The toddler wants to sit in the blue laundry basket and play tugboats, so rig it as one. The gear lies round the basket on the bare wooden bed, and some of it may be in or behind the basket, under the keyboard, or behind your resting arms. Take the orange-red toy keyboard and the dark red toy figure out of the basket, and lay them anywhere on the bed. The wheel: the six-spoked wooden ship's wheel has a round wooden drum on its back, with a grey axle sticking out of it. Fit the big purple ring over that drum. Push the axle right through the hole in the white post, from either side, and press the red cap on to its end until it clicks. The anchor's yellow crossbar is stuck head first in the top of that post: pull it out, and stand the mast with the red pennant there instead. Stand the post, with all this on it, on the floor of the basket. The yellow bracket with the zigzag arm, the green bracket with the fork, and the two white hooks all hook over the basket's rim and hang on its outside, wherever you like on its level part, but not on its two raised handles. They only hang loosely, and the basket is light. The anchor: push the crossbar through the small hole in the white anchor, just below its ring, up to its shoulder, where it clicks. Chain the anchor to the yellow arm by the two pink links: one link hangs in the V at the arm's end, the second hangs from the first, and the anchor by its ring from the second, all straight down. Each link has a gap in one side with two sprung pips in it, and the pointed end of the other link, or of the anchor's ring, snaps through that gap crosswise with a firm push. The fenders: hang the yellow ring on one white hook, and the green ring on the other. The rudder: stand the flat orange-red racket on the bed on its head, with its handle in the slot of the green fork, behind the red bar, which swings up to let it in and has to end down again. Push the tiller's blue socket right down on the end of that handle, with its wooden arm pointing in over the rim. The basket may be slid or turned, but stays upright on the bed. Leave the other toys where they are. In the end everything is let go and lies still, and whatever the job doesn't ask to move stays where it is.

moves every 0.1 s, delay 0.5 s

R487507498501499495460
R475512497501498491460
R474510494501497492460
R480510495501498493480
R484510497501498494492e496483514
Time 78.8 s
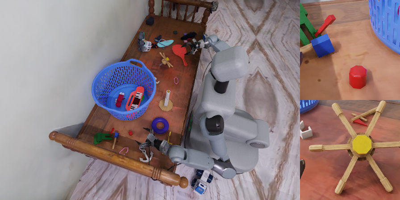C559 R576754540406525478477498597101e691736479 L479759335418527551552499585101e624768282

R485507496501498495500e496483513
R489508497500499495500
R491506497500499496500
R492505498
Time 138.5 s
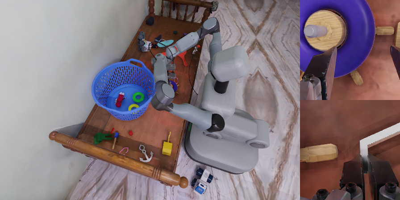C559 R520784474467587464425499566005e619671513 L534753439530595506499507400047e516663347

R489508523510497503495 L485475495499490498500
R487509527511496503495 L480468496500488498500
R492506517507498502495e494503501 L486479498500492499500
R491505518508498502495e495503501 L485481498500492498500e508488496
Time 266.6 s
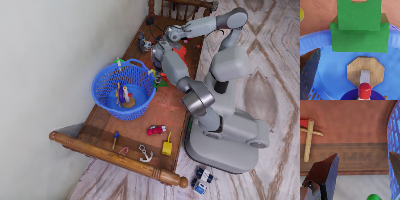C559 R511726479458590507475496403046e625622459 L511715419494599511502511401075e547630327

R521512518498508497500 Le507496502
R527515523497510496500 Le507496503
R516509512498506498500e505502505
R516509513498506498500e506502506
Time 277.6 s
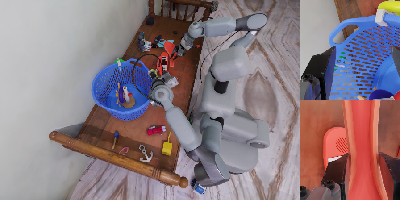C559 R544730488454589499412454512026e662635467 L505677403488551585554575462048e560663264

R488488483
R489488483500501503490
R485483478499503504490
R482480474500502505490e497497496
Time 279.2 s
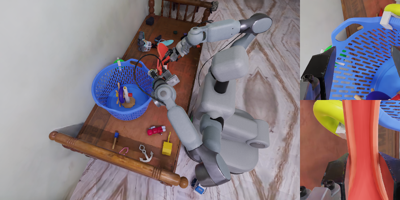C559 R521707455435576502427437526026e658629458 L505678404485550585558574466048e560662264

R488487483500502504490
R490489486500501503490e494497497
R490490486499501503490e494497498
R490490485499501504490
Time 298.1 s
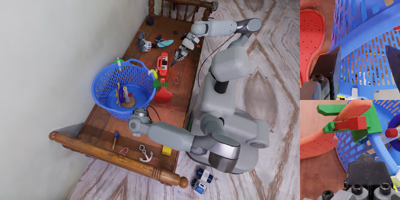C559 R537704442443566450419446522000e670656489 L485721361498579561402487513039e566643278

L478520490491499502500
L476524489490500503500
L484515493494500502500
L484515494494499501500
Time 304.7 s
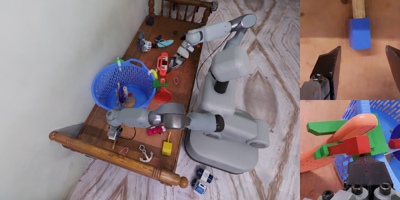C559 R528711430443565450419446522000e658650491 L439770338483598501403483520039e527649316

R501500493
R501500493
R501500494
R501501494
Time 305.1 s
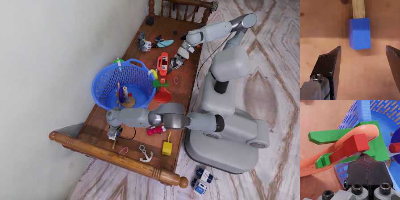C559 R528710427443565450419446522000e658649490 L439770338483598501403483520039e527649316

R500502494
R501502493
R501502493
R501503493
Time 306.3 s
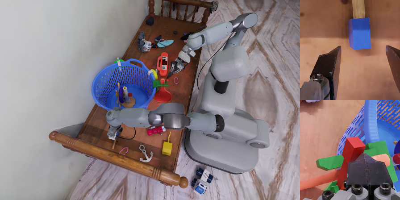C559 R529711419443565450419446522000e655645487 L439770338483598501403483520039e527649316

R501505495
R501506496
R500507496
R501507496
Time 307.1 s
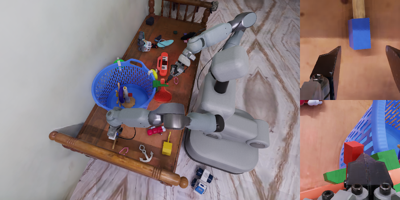C559 R529715415443565450419446522000e653644487 L439770338483599501403483520039e527649316

R500507497
R500507498
R501508498
R501508498
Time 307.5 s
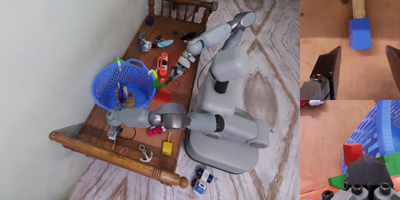C559 R529717413443565450419446522000e651643487 L439770338483599501403483520039e527649316

R501509498
R500508498
R501508498
R501505499
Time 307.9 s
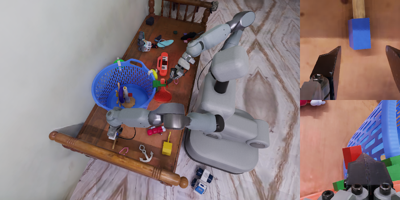C559 R529720412443565450419446522000e649642487 L439770338483599501403483520039e527649316

R502504500
R502503500
R502503500
R502503500
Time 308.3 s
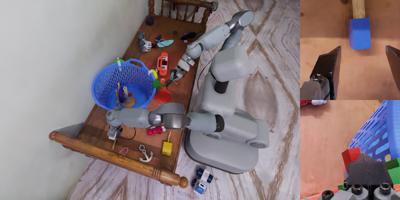C559 R529722411443565450419446522000e648641487 L439770338483599501403483520039e527649316

R502503500
R502503500
R500500500500500500500
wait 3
L499512502
L498525505499499501500
L499531505
L501528505
L499522502
L499512501
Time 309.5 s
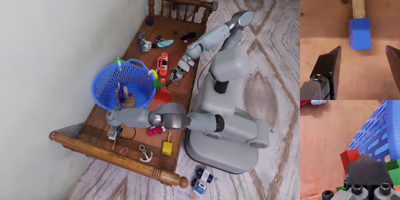C559 R529722411443565450419445522000e647641487 L438772339482598501404482519039e525651317

L498510501
L497510501
L498511500
L498509500
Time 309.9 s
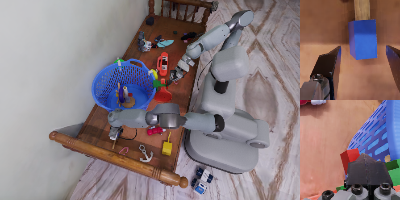C559 R529722411443565450419445522000e647641487 L437782340482598500403482519039e522654319

L499508501
L499508501
L498508501
L498507501
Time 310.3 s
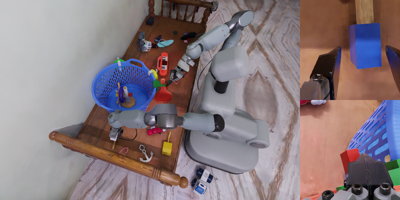C559 R529722411443565450419445522000e647641487 L437786340482598500403482519039e520657320

L499504501
hold
L500500501501500500460
L500500501501500500460
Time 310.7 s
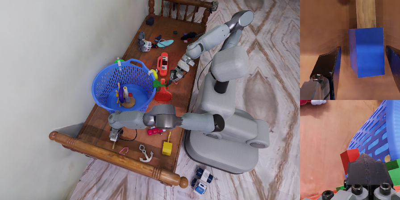C559 R529722411443565450419445522000e647641487 L436789341482598500403482519039e519659320

L500500499500500500472
L500500499500500500478
L500500499500500500478
L500500499500500500478
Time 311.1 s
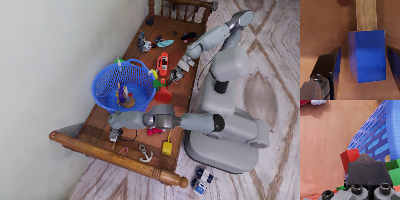C559 R529722411443565450419445522000e647641487 L436790341482598500403482519027e518660320

hold
hold
hold
hold
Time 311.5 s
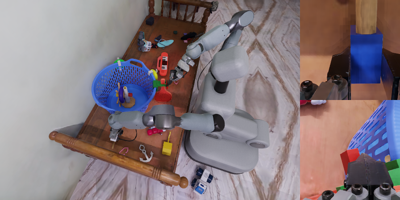C559 R529722411443565450419445522000e650643487 L436790341482598500403482519022e519658320

R511489506 L501480500
R521477513 L502461500
R515478496497501499500 L505455503
R505485478495501497500 L514463504
R504492471496500496500 L520469504
R501494482497500498500e491495499 L513479504
R500498481497500499525e488494500 L514479504
R500499472496500497525 L520475504
R502502467496499496520 L522469506500501501490
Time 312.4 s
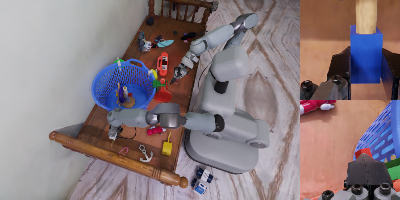C559 R536717409446566447416451525000e656646488 L439775341482598500403482519022e524651318

R499500478497500498505 L515480505
R500506480498500498500 L513479503499502500490
R500511475497500497500 L514472502499503499490
R502515471496499497500e469487493 L513463504499504500490
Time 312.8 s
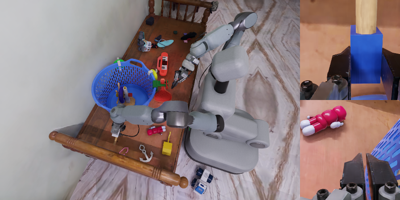C559 R538716397450565443413458528022e650640485 L446763343482598500404482519022e532643317

R501510480498500498500e478493497 L508475503499503501490
R502514482498500498500 L507476502499504501490
R500518479497500498500 L509470502499506500490
R503524476497499496500 L507462503499506501490
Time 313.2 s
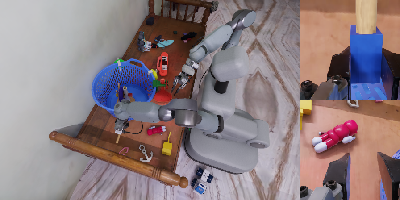C559 R539719388453565440412463530025e643635481 L451755344482598500404483522022e539638316

R501515484498499498500 L503473503499504501490
R501516486498500498500 L502473503499505501490
R500521482497500498500 L504468502499506500490
R502527480497500497500 L502460504499507502490
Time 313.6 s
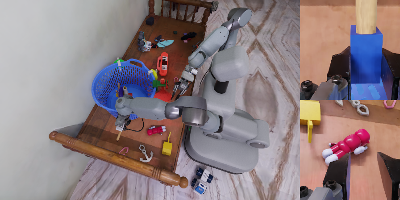C559 R539725380455564438411468532025e632631478 L456744344483598500406483528022e546633315

R501518486 L501472503499505502490
R501519487499499498500 L504474506499506501490
R500523483498500499500 L508470509498508500490
R500527482497500498500e446512493 L507463512498508501490
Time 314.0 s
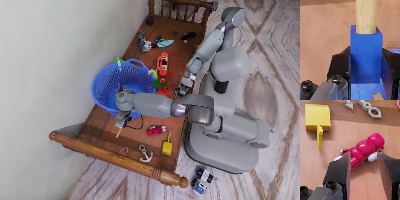C559 R540735372458563435409474533025e618628472 L458730345483598500409484537022e552630315

R502518487e461514504 L504474508499505501490
R500518487498500498500 L507478512499506501490
R499523484498500499500 L514477518499509501490
R500528482497500498500e446527496 L516472524499511502490
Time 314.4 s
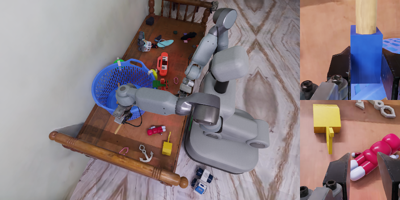C559 R540743367460563433409477533025e604628468 L460721347483598500412485545022e555628315

R499518488e460528510 L511482516499507501490
R499518487497500498500 L513488519498506500490
R498521484497500498500 L518489524498508500490
R499528483498501497500e455542500 L521487531498510501490
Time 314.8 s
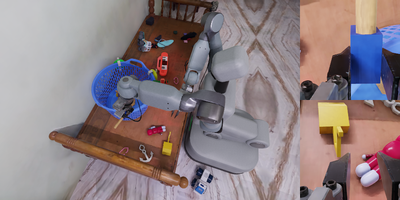C559 R542754360462562431408481533025e584635465 L465709353481598500418485556022e560626316

R497518488e466541514 L515492520499506500490
R499517486497501498500 L517495520499506500490e505499500
R497521484496500499500 L521496524498509500490e506498499
R498528483497500498500e467550501 L526495530498511500490
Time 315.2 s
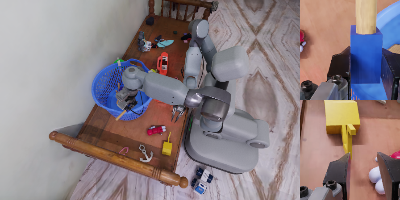C559 R543762355465561429407485533025e570644464 L470704360481598499424486563022e563624318

R496520490e478547514 L518497519498507500490
R496506494 L519498519499507500490
R495498497 L524499523498510500490
R495497499e499521519 L528499527498511500490
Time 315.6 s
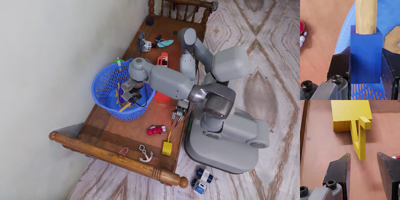C559 R544771350466560427406488533025e557658464 L477701369481598499431487571022e566623320

R495498500e500526524 L520500519498507500490e502500498
R495497499 L520501517498508500490e501500497
R496497498 L525503522498511500490
R495498499e500517512 L529503525498512500490
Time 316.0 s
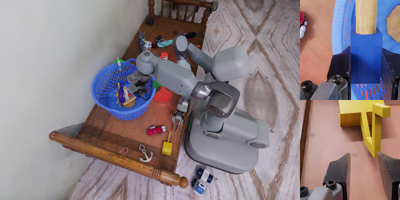C559 R544777347467560427406490533025e550672467 L486700379480598499442489581022e569622321

R495498499e501521516 L521502517499508500490
R495497499 L521503516498508500490
R495497499 L526504520497510500490e501500501
R495498500e501513509 L531504525497512501490e500500501
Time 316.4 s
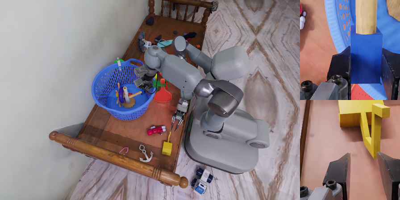C559 R544777347467560427406490534025e550677472 L494701385480598499451491587022e571622322

R495498500e502516511 L521504516499508500490
R495497499 L521505515499508500490
R495497499 L525505519498510500490
R495498500 L529505522497512500490
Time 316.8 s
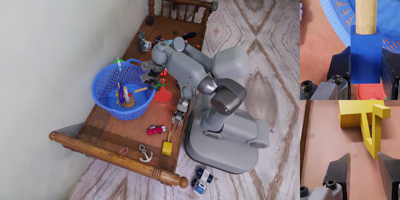C559 R544777347467560427406490534025e550683476 L504702394479598499466494594022e573621323

R495498500e502514508 L521504516498508500490
R495498500e502516510 L518503513498506500490e495501502
R495498499 L517503512499506500490e493501501
R495498500 L516504512499506500490
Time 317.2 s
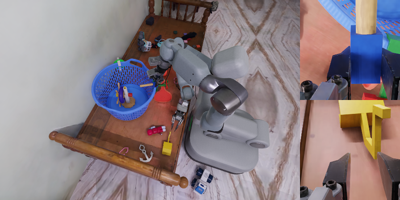C559 R544777347468560427406490534025e551686478 L512703401479598500476495597022e573621324

R495498500 L512503509499505500490
R495498500e502510506 L510503508499505500490
R495498500e502512507 L508502506499503500490
R495498500 L508502505499503500490e492502501
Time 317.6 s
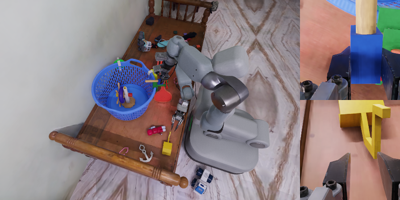C559 R544777347468560427406491534025e551689480 L520704407479598499487498599022e574620326

R495498500 L507502505e491502500
R495498500 L507503505499502499490
R495498500 L507502504499503500490
R495498500e502509505 L505501504
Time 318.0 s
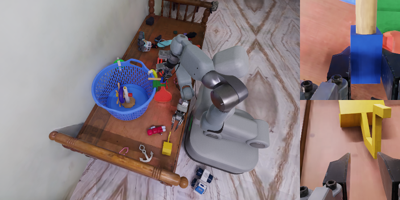C559 R544777347467560427406490534025e551691481 L524705410479598500493499600022e573620327

R496499500e502509505 L503501502
R498499500
R498499500
R498499500
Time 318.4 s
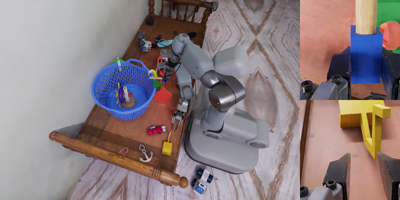C559 R543777347467560427406490534025e552693482 L526705412479598500496500600022e572621328

R498499500
hold
hold
hold
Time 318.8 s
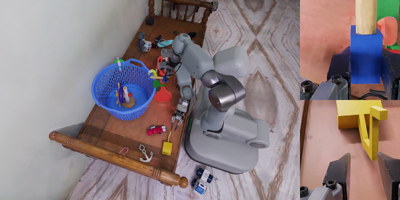C559 R543776347467559427407490534025e552694483 L527706412479598499497500600022e571621329

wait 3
L497502506500500496490
L495504511499500493490
L493504512500499493490
L495502508500499496490
L496501506500500496490
L496502506500500496490e482506505
L495502507500500496490e481507505
L497502507500500496490
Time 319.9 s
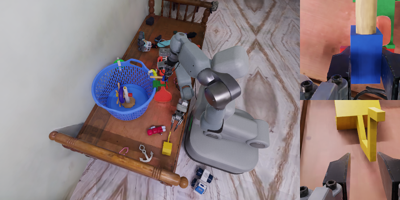C559 R543776347466559427407490534025e552694483 L526707415485599499497501600022e567622332

L497502507500500496490
L497502507500500496490
L497501504
L498501501
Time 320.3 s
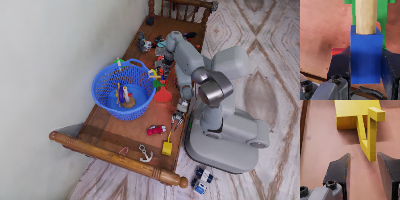C559 R543776347466559427407490534025e552694483 L524707417490599498497501600022e562623335

hold
hold
hold
L499501500500499498490
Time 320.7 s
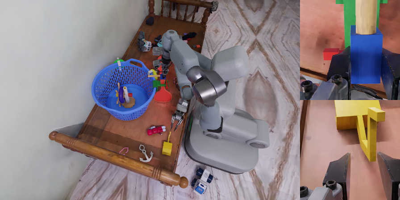C559 R543776347466559427407490534025e552694483 L523708420494600498497501600022e558625337

L500505500
L499508500
L500509499
L500510499
L500510499e492503497
L500511499e491504496
